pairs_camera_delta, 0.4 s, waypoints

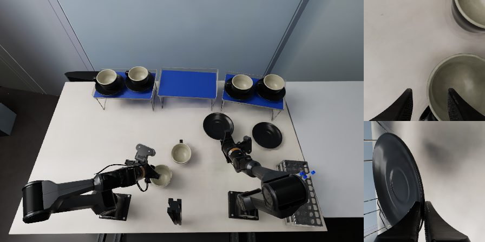R 203 94 978, -14 -35 92, 13 92 37, 5. L -145 209 890, 23 16 96, 90 33 -28, 33. Camera 986, 0 -50 -86

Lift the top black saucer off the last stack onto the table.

R: position x=-53 y=+8 z=+19 rotation rx=-2.7 ry=-4.2 rz=-9.0 grip=-5 | L: position x=+1 y=+5 z=+10 rotation rx=-1.3 ry=-3.0 rz=+1.4 grip=+1
